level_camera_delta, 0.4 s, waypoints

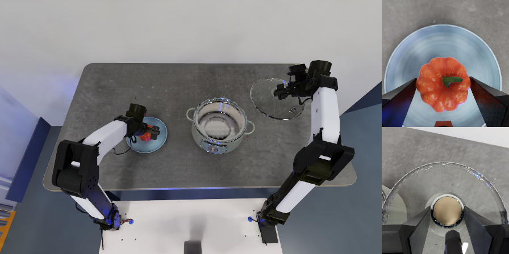R 393 643 559, -17 78 60, 96 1 26, 46. L -196 824 457, 8 91 40, 97 1 -23, 76. Camera 876, 2 86 51, 100 -2 0

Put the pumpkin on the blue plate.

R500500500500500500454 L499507502500500500459
